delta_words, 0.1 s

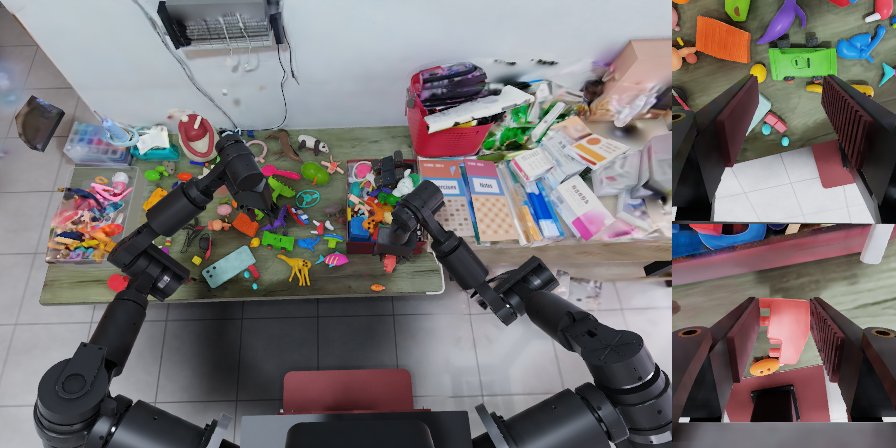R 137 1178 417, 2 99 11, 99 0 -17, 37. L -218 1078 496, 1 100 2, 97 -1 -26, 47. Camera 1253, -1 91 41, 100 2 0

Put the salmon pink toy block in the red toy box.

R left 2 up 60 away 21 tipnear 2 tipleft 1 close 37 L right 0 open 1
